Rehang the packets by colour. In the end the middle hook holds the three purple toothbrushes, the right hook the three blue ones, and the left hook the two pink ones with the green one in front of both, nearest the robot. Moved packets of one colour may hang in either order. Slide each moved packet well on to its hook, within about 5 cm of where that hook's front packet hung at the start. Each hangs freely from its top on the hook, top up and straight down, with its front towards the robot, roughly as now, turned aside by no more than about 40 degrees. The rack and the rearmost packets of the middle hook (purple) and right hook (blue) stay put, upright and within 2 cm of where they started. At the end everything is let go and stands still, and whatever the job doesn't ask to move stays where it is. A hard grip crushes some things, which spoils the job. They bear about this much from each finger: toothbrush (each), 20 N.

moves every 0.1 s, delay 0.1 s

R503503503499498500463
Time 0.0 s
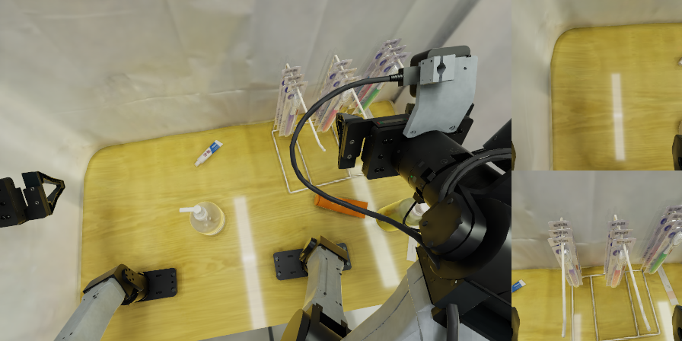C571 R540575298488555582599498516098 L403601276491587549599501516098

R507506506498496500463
R520512515495496499480
R529516523493495498500
R539520531492494498500
R544521534492493498500
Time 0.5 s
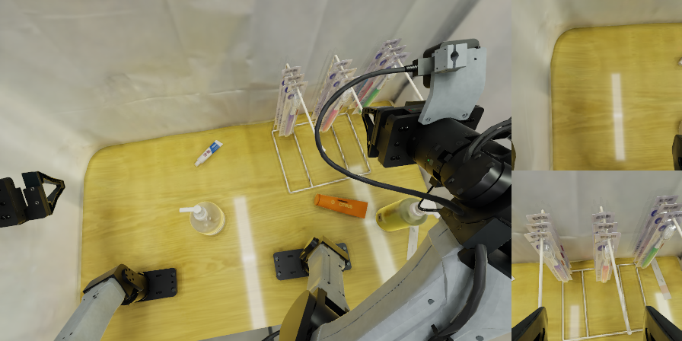C571 R549579303489561578599498515062 L403601276491587549599501516098

R547521534491494497500
R547521533490494497500
R544520530491494497500
R544519527491495497500
R538517523491496498500
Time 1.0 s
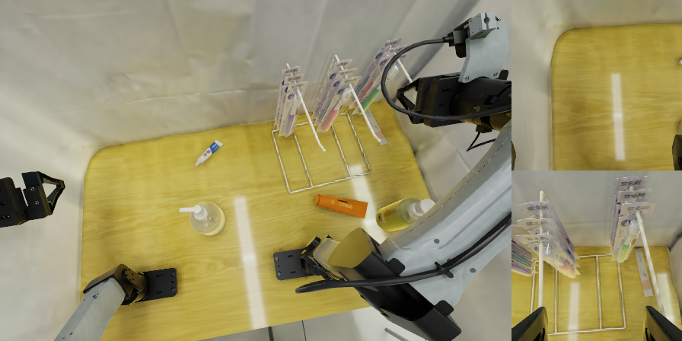C571 R571590319485572567598502520062 L403601276491587549599501516098

R533515520492497498500
R522510515495498498500
R515505512497498498500
R507501506
R502500502
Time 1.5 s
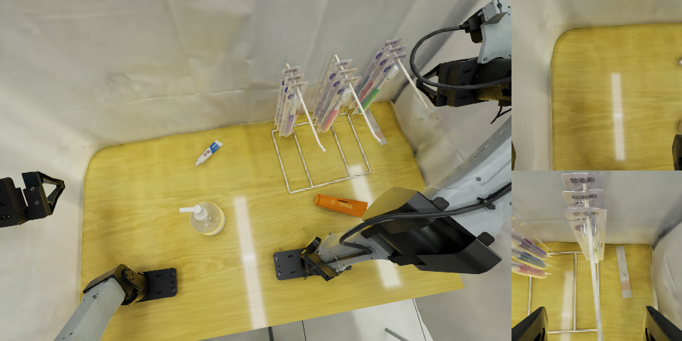C571 R583595328485577562597500523062 L403601276491587549599501516098

R498502498
R498502497
R498501498
R498501498
R498501499
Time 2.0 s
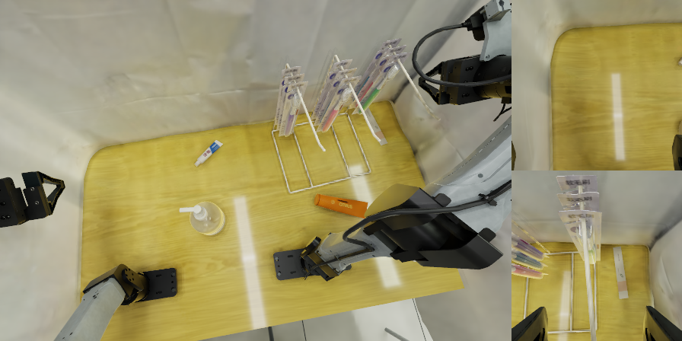C571 R584595329485577562597500523062 L403601276491587549599501516098

R499502499
hold
hold
hold
hold
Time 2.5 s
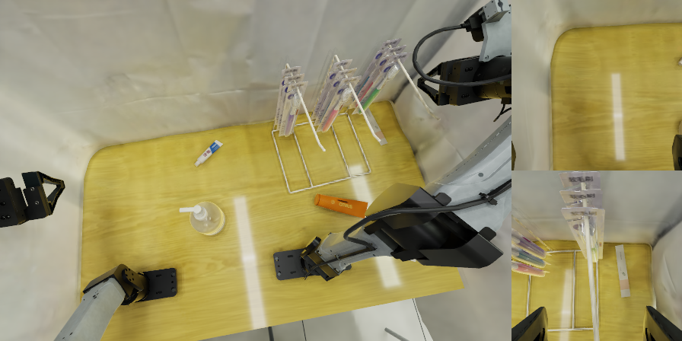C571 R583595328485578561597501524062 L403601276491587549599501516098

hold
R500500508502501499500
R500500516504503497500
R496506527504503498500
R491510534504504498500
R490508538504503498500
R491506539503504499500
R493502536503504499500
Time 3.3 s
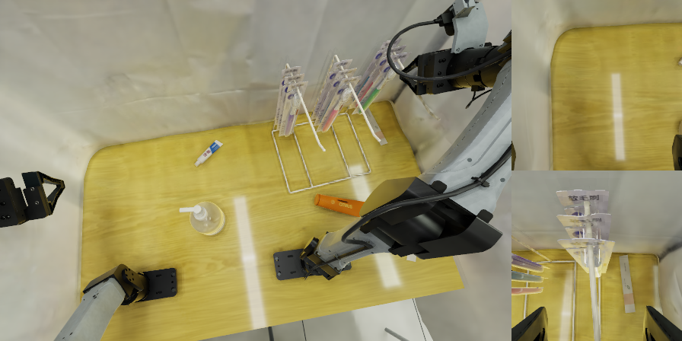C571 R579601339484578560597500525062 L403601276491587549599501516098

R494506534501504501500
R495504527500503501500
R495499521501502500500
R498496512
R500495506
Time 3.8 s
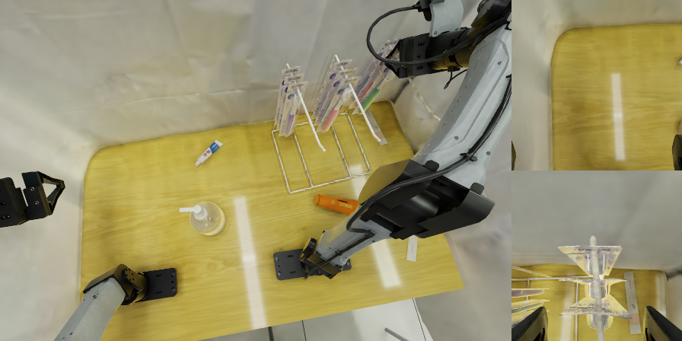C571 R575604349483579559597501526062 L403601276491587549599501516098

R502496504
R502496504
R502496504
R502496504
R501496504
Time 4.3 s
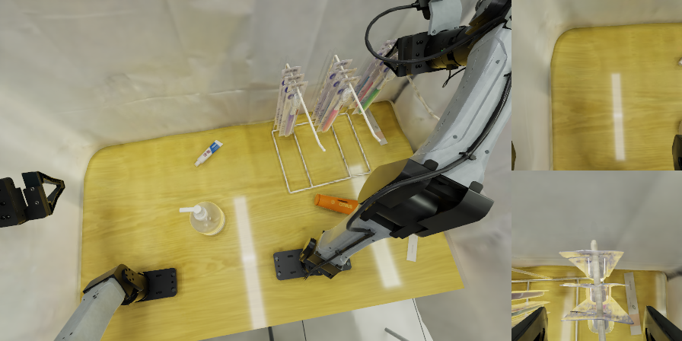C571 R575604350484579559597501525062 L403601276491587549599501516098

R501496503
R500497501
R500498501
hold
hold
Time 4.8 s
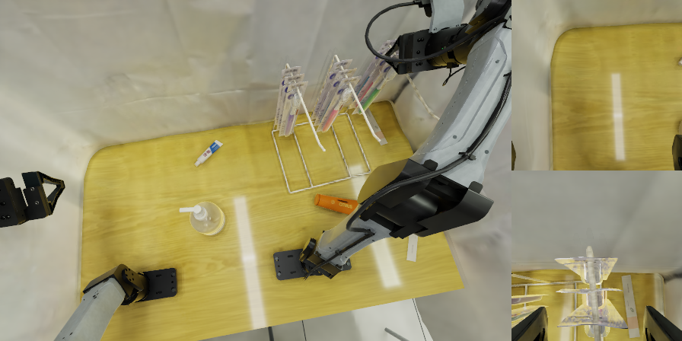C571 R576603350485578561597501523062 L403601276491587549599501516098

hold
R500499499500500500495
R500500499500500500495
R499499499500500500494
R500499499500500500494
R500499499500500500494
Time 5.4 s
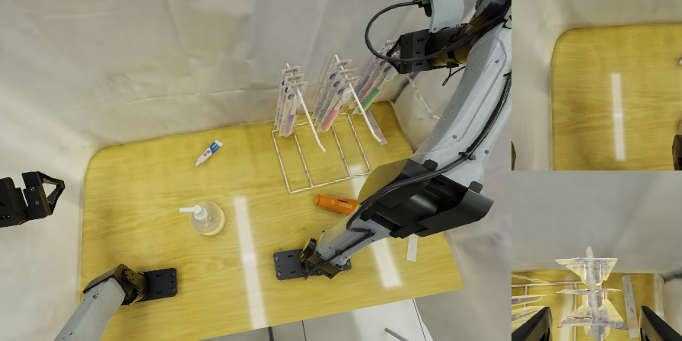C571 R576603351485578561597501523055 L403601276491587549599501516098

R499500499500500500494
R500500499500500500494
R499500499500500500494
R499500499500500500494
R500500499500500500494
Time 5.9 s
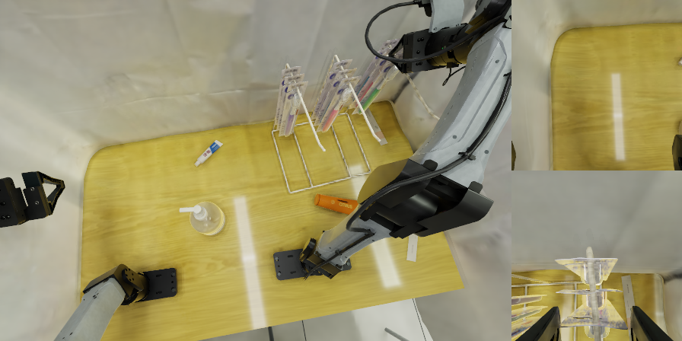C571 R576603351485578561597501523044 L403601276491587549599501516098

R500500499500500500494
R500500499500500500495
hold
hold
R498496501501499499507
R497493502
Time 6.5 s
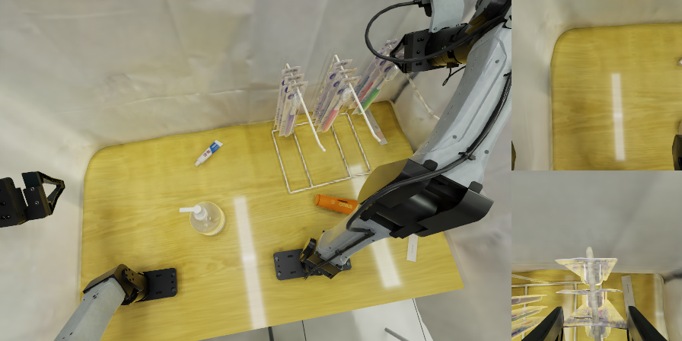C571 R576603351485578561597501523041 L403601276491587549599501516098

R497493502
R497493501
R499497500
hold
hold
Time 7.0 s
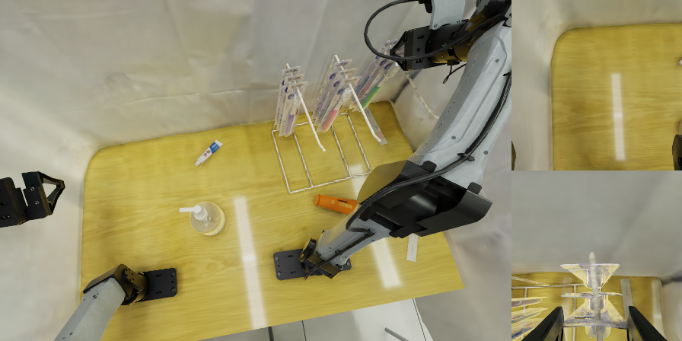C571 R575602351485577562597499524041 L403601276491587549599501516098

hold
hold
R500502501
R500503502
R500503502
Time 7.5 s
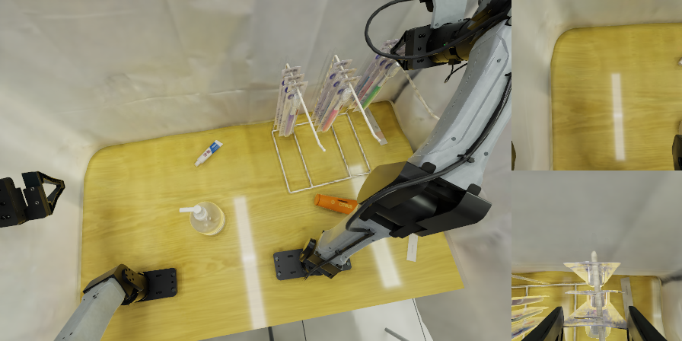C571 R575601350486577562597499524041 L403601276491587549599501516098

R500503502
R507502500501501500500
R514502497501503500500
R520501495501505500500
R523502493501506500500
R522504489499505501500
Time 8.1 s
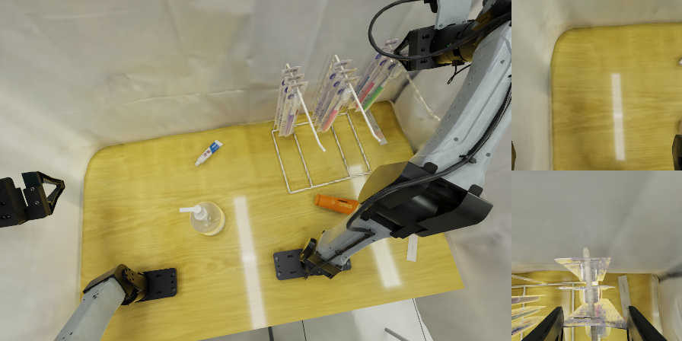C571 R577601350487577562598499522041 L403601276491587549599501516098

R520506485498505502500
R525502486499500503500
R529499488500495503500
R530495480501496502500
R525496467502498502500
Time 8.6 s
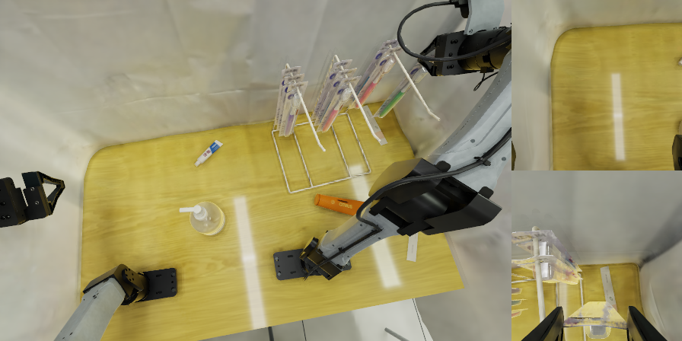C571 R590600346491577563599498516041 L403601276491587549599501516098

R519498449502501501500
R519495440504503499500
R515492434505506498500
R514490435506508497500
R501495440504503499500
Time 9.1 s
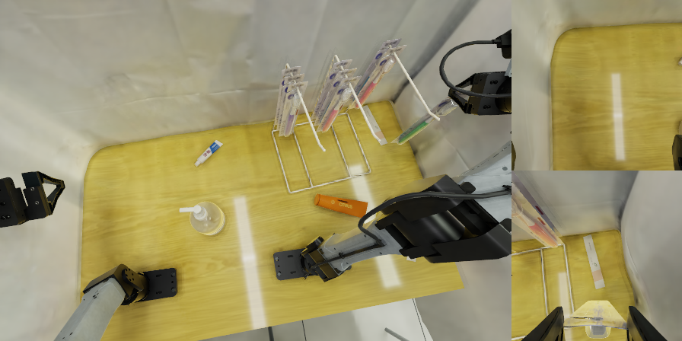C571 R602603324495578562600501506041 L403601276491587549599501516098

R491500445503497501500
R467501461502489502500
R446500473502485502500
R425496479502484502500
R414493480503485502500
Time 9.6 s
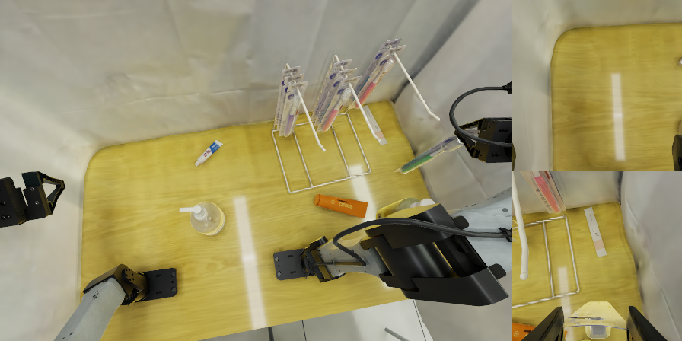C571 R597604306494578562600501508041 L403601276491587549599501516098

R413494477502489502500
R416497475500493502500
R422500475500498503500
R427503474499503504500
R439502483500508503500
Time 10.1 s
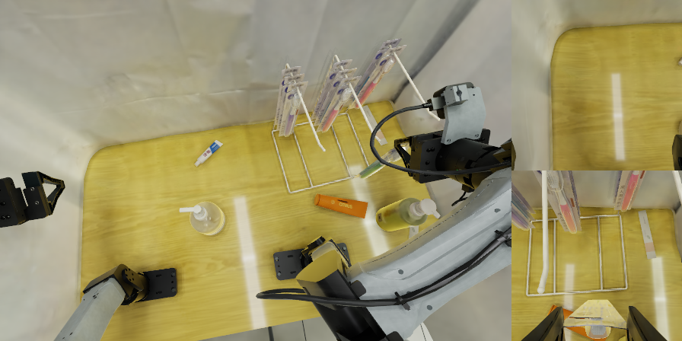C571 R565601298488577562598498521041 L403601276491587549599501516098

R450499492501511502500
R467494521503511502500
R482491544504513502500
R491493563503515503500
R496494570502517503500
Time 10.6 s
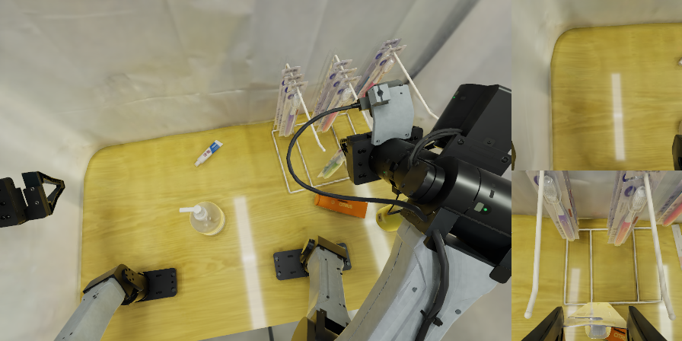C571 R541599301486576563597497525041 L403601276491587549599501516098

R490494559503516501500
R482492545504514500500
R480494524504509500500
R484494512503506500500
R496496507503506500500
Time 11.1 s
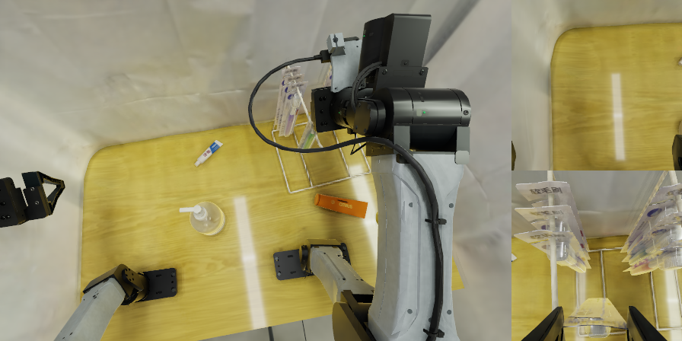C571 R531602319488580559598500520041 L403601276491587549599501516098

R502496505503506500500
R504494504504505500500
R504494504504504500500
R503494504504503499500
R503494504504502499500
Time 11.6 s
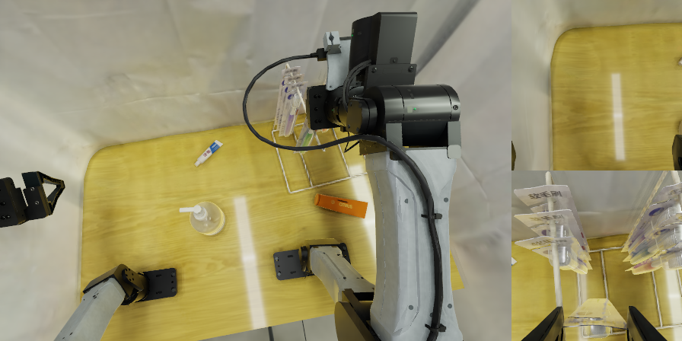C571 R530602320490580559599501516041 L403601276491587549599501516098

R502494503503501500500
R501495501
R501496500
R500497500
R501497499
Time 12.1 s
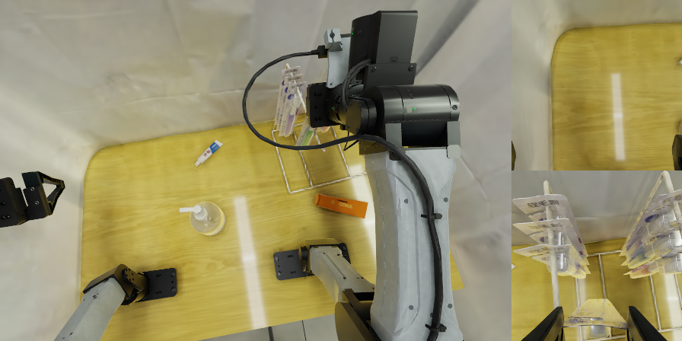C571 R531601321491579561599500515041 L403601276491587549599501516098

R500498499
R500498499
hold
hold
hold
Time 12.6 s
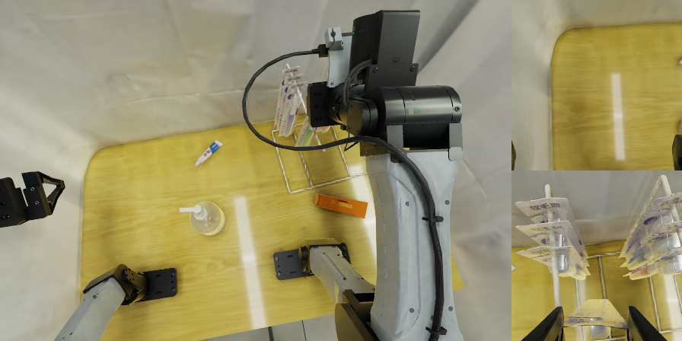C571 R531601321491578562599500515041 L403601276491587549599501516098

hold
R496501499500499499500
R492501499500497499500
R486501498500495500500
R482502498500493500500
R481502498500493500500
R482502498500493500500
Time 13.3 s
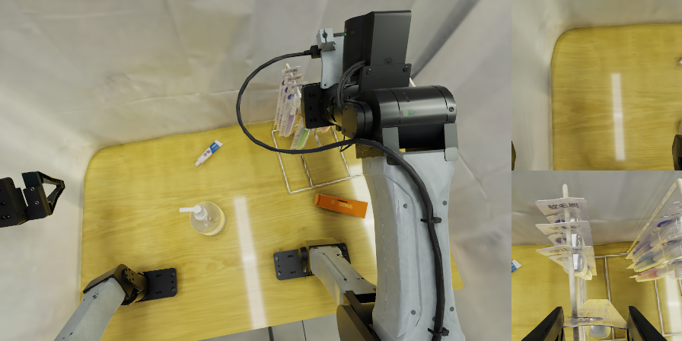C571 R527600321488578561598500520041 L403601276491587549599501516098

R488505501499495499500
R493507504498497499500
R496507504498498499500
R497507504497498499500
R497507503
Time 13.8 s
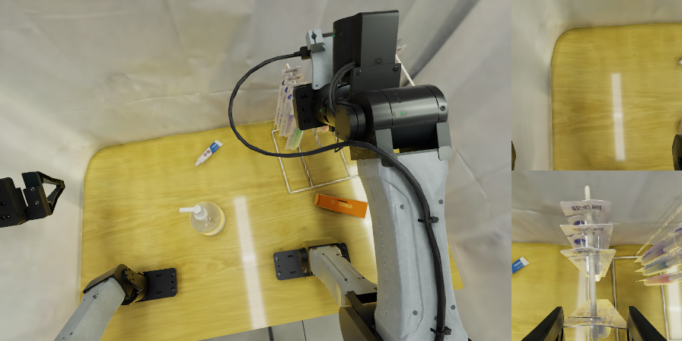C571 R524600321485578561597500524041 L403601276491587549599501516098

R497507503
R497506502
R498505502
R498505501
R498503501
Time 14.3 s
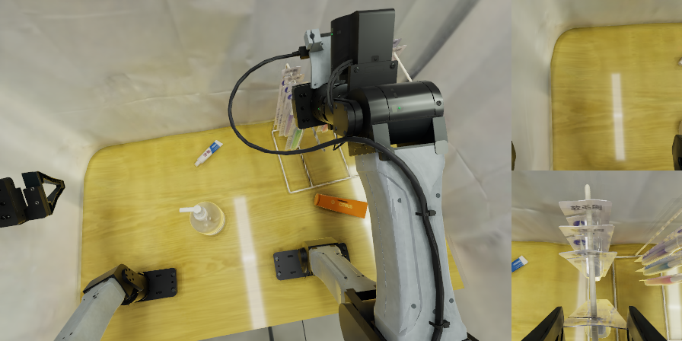C571 R524601321485579560597500524041 L403601276491587549599501516098

R499501499
R499501499
hold
hold
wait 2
R500501499500501500520
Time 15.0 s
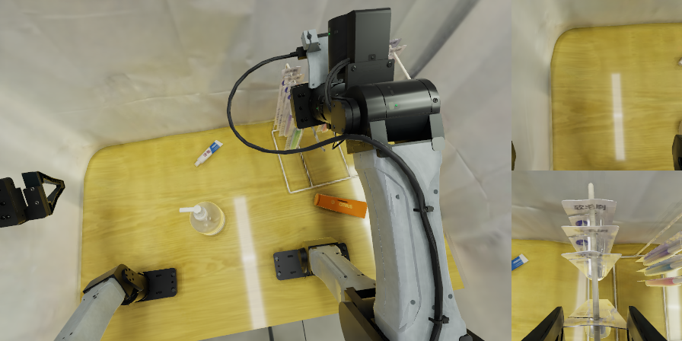C571 R523602322485579559597499525041 L403601276491587549599501516098

R500501499500501500520
R500501499500501501513
hold
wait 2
R500500507501502500500
R499499515502503500500
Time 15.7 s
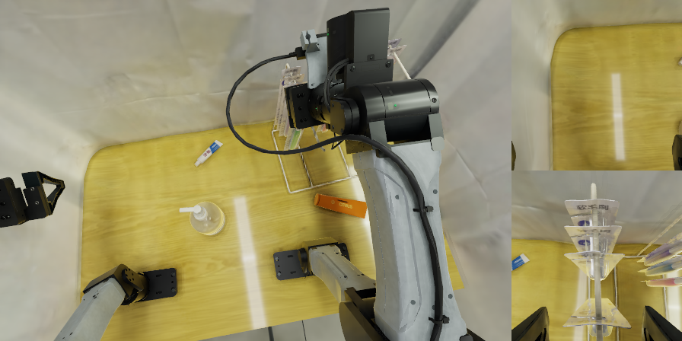C571 R523602322485579559597499526060 L403601276491587549599501516098

R496500526503503500500
R492501534
R490500531502500500500
R490496525502499501500
R494493515503499501500
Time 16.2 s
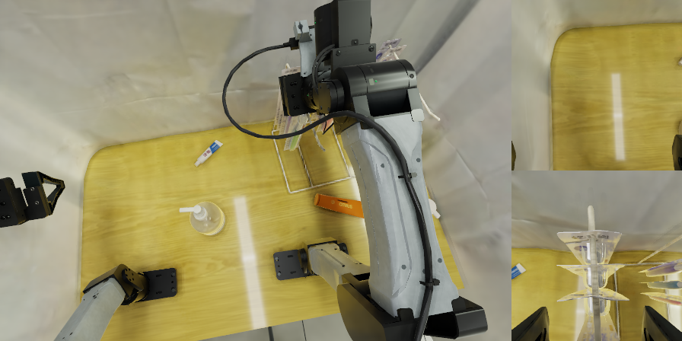C571 R521604329486580558597499524060 L403601276491587549599501516098

R496493509503499501500
R497494506
R497495505
R498495505
R498495505
R498496505
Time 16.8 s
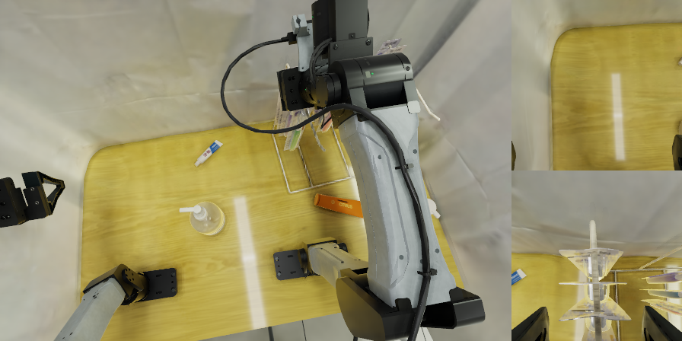C571 R520604331486579560597499524060 L403601276491587549599501516098

R499497504
R499499502
hold
hold
hold
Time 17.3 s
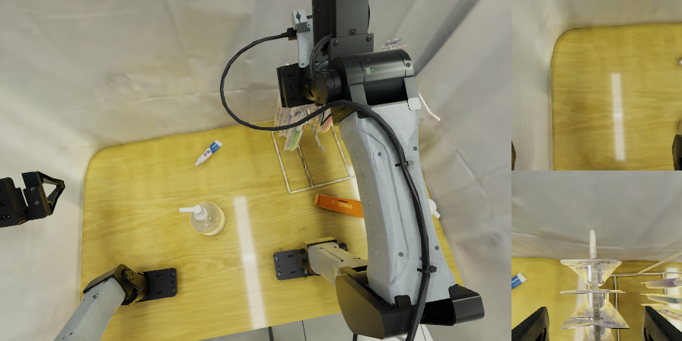C571 R520603332485578561597499524060 L403601276491587549599501516098

R499500500500500500477
R499500499500500500477
R500500499500500500487
R500501500
hold
